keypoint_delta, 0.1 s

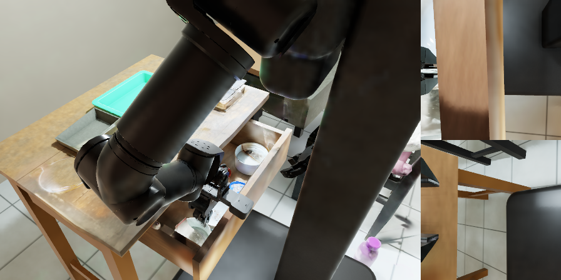R 264 782 742, -55 75 37, -56 0 -83, 57. L -22 786 533, -9 100 -3, -55 -8 -83, 5. Camera 642, 0 66 75, 100 0 0

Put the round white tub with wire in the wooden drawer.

R500500500502500504497500496 L502499499492498488507501510
